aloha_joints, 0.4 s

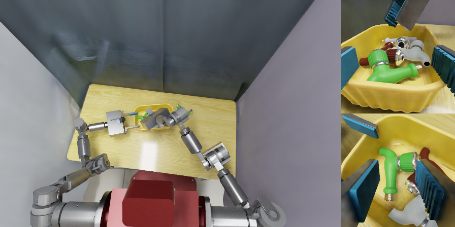R joints 158 -113 -117 -44 24 76 1, 485 94 102, 40 44 -80, 64 -77 -10, 36. L joints -114 -98 64 -67 -65 94 95, 473 161 73, 27 -95 -13, -96 -28 0, 74. Camera 76 -43 1124, 39 0 -92, 3 -100 1
[-1.986, -1.711, 1.112, -1.161, -1.143, 1.634, 1.656, 1.00, 2.762, -1.979, -2.041, -0.767, 0.416, 1.325, 0.013, 0.48]

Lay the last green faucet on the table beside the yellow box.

[-1.983, -1.711, 1.127, -1.185, -1.114, 1.633, 1.646, 1.00, 2.793, -2.005, -2.179, -0.743, 0.461, 1.307, 0.139, 0.49]
